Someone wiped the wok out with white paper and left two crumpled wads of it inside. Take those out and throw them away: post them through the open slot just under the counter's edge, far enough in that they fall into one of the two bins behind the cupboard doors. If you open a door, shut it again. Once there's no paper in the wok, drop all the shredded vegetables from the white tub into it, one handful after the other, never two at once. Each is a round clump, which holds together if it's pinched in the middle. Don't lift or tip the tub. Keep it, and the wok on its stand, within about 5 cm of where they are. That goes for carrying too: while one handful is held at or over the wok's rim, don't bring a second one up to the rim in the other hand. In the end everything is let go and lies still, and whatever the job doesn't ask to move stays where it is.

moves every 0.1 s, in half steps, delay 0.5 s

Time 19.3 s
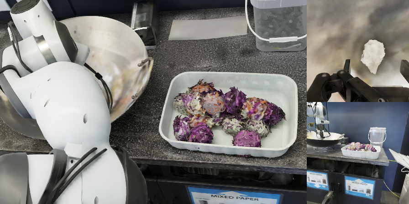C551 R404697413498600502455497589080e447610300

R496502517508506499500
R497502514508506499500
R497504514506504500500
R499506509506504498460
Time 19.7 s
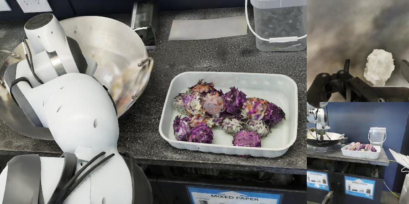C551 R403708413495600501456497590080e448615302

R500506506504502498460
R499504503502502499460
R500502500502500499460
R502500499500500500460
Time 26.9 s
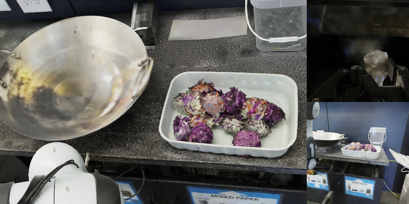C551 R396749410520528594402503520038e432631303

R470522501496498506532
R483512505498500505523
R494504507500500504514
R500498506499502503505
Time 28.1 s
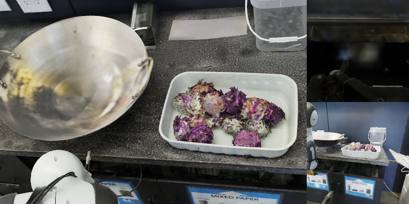C551 R391754414517531594402500518088e429639302

R500500496
R500500496
hold
hold
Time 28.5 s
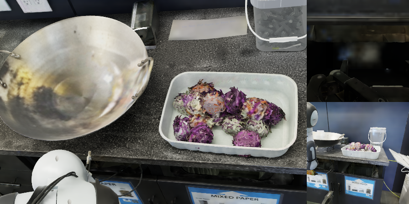C551 R392754415517531593402500518088e429639302

R500496500
R500496500
R500496500
R500496500
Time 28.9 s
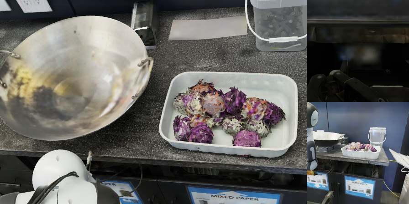C551 R392755414517532593402500518088e430639302

R500496500
R500496500
R500496500
R500496500
R500496500
R500496500
R500496500
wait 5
R495494467500500500490
R489488435500500500490
R479480385498500501492
R473472349
R471464324
R473456312498500505500
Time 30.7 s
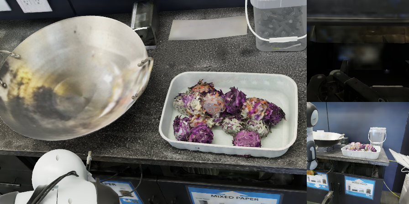C551 R392755414517532593402500518087e430638302

R485434316495500504500
R497414324493500505500
R524378358480502508500e557338470
R546348390466504512500e598304449
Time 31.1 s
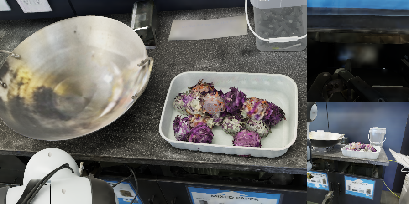C551 R388754399518532593402502518078e429631302

R572324432459506515500
R590314457453504513500
R596312470453504513500
R593312473455504512500
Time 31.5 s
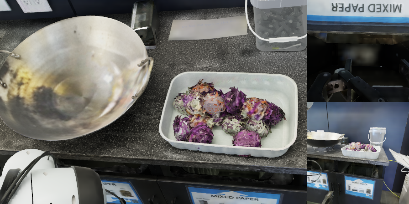C551 R384748371518536592402502518078e430617300

R589314479455504512500
R586316489456504514500
R590330502460502514500
R562366514475500512500
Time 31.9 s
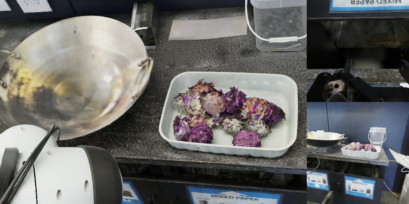C551 R393726360518556581402500522078e444590291

R552390517480500510500
R536412520485500511500
R542420528483498511500
R546420539490496513500
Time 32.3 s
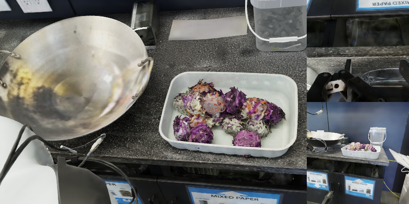C551 R409703356518577561403502526078e452565268

R554418547491494510500
R555418549494492511500
R569416558493492509500
R556424557497492508500
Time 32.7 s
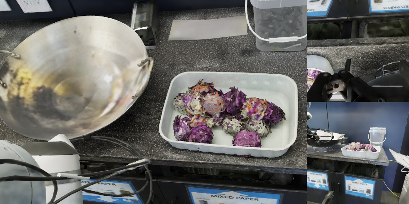C551 R421689355518586548404504528078e448556252

R580420569492492507500
R606420584486492508500
R631416604482492509500
R645416618479492511500
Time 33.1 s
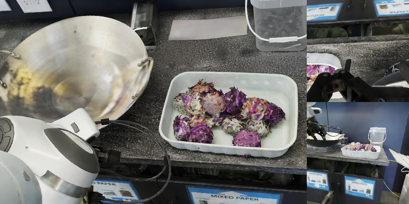C551 R432682358514592538404503527078e445554245

R646426624476492514500
R642438630475492519500
R641446635476494521500
R625456626482494518500
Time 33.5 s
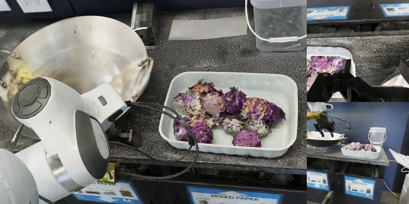C551 R447675361511595530403504524078e445553243

R610464617485496517500
R571476594492498512500
R539484575499498507500
R518486560
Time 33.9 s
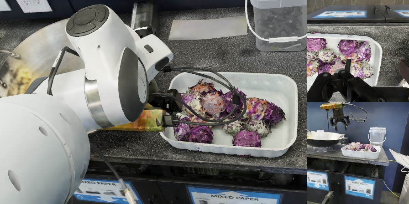C551 R470665370509598515402506520078e455556249

R507486549
R505482543
R506480541
R510482539504502500500
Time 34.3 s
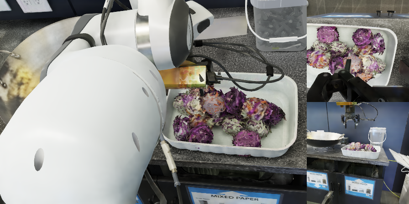C551 R485661379503600505402502518078e467564260

R514482533505504502500
R514484524504504500500
R511488515
R505492507
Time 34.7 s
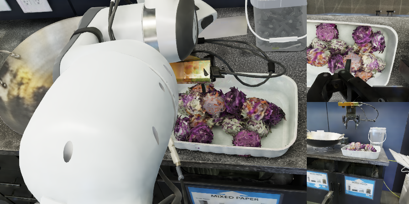C551 R485662381502600504401501517078e470566263

hold
R498498496
R498500494
R500500494
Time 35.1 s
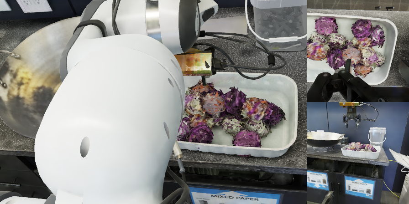C551 R486660385501600506401500517078e471568265

R501500493
R501500493
R501500493
R500500494
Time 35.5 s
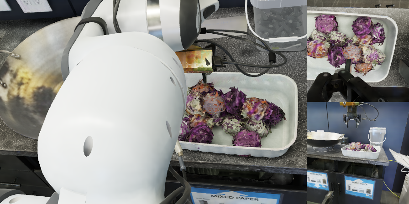C551 R486660386501600506402500517078e471568265

R500500494
R500500494
R500498496
R500498496
R501496497
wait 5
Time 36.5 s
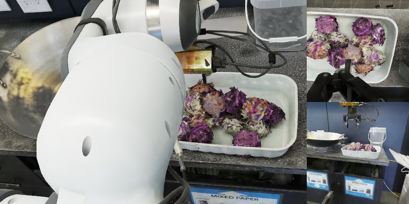C551 R486660386501600506402500518078e471568265

R500520515500482500500
R499538529500466500500
R496548538498440501500
R492554549499424503500
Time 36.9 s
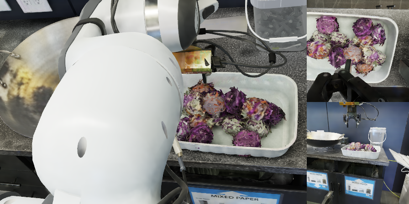C551 R486659386502600506402501518078e471568265

R492552555499414503500
R494546559500410504500
R496542558498408505500
R497540555498408505500e532564552
R498540553496410506500e527566551
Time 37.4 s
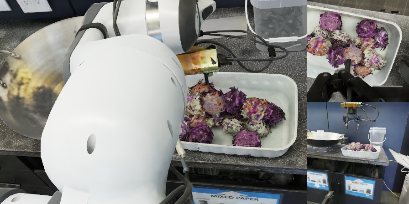C551 R487663385504600504400504500078e472569266

R500542552495410504500
R497550557495418504500
R495558562495428504500
R493546552498452505500
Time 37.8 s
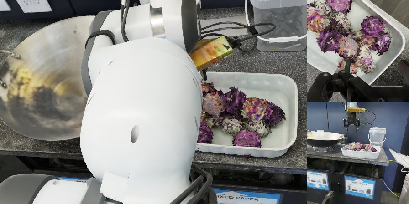C551 R486670390504600504410505457078e476575271

R493532542499472507500
R498516531499486507500
R499506524499492507500
R498502520500494506500
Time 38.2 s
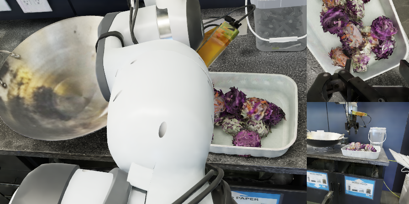C551 R487675394504600503436504423078e478581276

R497504519500494506500
R497506519500496504500
R502504514
R502502510
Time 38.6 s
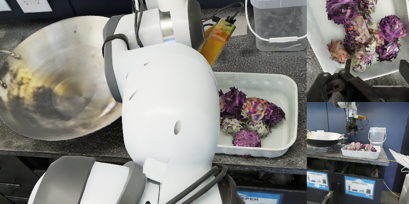C551 R486680398503600502447503415078e479586280

R500498506
hold
R499496498
R501496497
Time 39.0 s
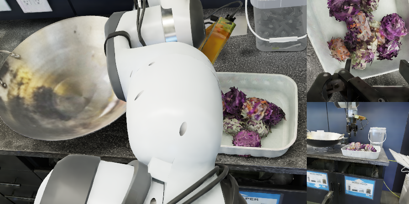C551 R486680399501600501450502414078e480588281

R500498496
R500498496
R500498496
R500498496
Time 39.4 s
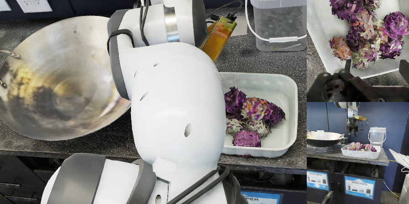C551 R486680401500600502450502414078e480590282

R500498496
R500498496
R500498496
R500498496
R500498496
R500498496
R500498496
R500500496
R500500496
R501502497
R503502497
R504502498
R504502498
hold
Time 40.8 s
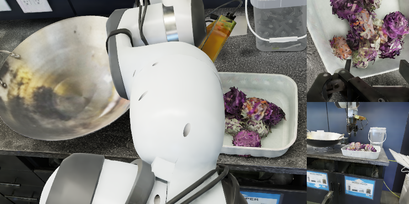C551 R486680401501600502450502413078e480590282

hold
hold
hold
hold
R499526503
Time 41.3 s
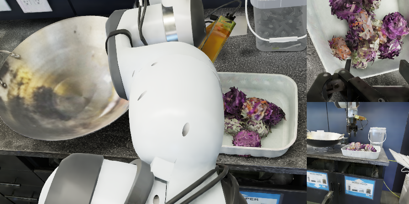C551 R486680400501600501450502413078e480589282

R499554503
R500582506
R498600512
R494602517
R494596522
R491582525
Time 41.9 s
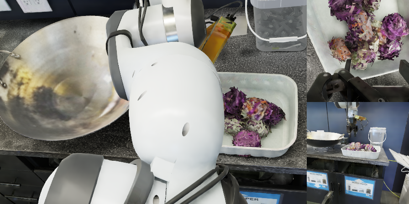C551 R486681399501600501450501414078e480590282

R491570525
R491548525
R493530525
R493516525
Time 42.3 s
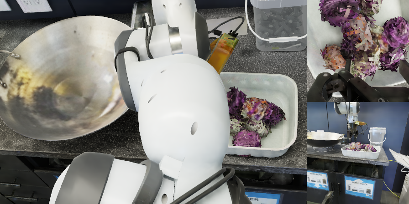C551 R487693398502600500450501414078e481592283

R495510524
R494510522
R497510519
R499508513503500501460
